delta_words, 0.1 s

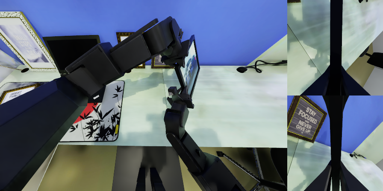R 195 344 240, 44 -5 90, 72 -58 -38, 15. L 168 266 310, 63 78 2, 73 -58 -37, 15. Base. Camera 495, -1 86 50, 100 1 0

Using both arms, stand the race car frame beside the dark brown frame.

R left 7 up 1 away 5 tipaway 4 ccw 1 tipleft 6 close 15 L right 1 up 8 tipaway 4 tipleft 6 close 15 B500500500
